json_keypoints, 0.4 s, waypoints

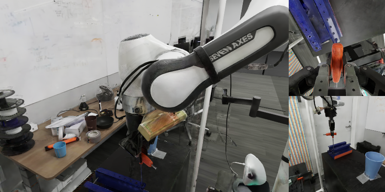R 414 139 206, -1 -6 -100, -32 -95 6, 19. Camera 192 527 581, 45 -81 -37, -88 -48 0
{"arm": {"points": [415.7, 146.2, 325.5, 420.1, 158.0, 204.5, 407.7, 120.8, 206.8]}}

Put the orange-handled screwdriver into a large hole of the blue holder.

{"arm": {"points": [413.5, 145.5, 323.4, 416.4, 148.1, 203.1, 409.9, 129.2, 204.2]}}
